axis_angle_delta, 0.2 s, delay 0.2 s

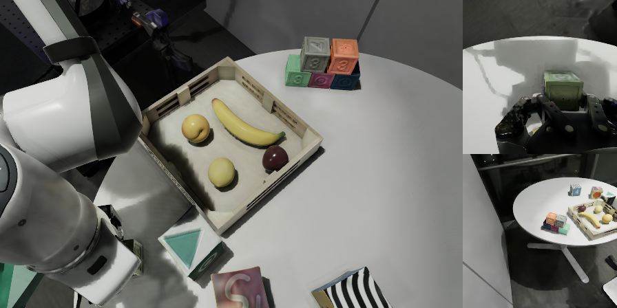R 576 -336 33, 0 0 -100, -77 64 0, 54. Camera 764 -264 571, -30 34 -89, 75 66 0

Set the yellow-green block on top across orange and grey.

position: 0.0 1.0 6.6; rotation: 0.37 0.62 -0.69 0.1; gripper: 1.4
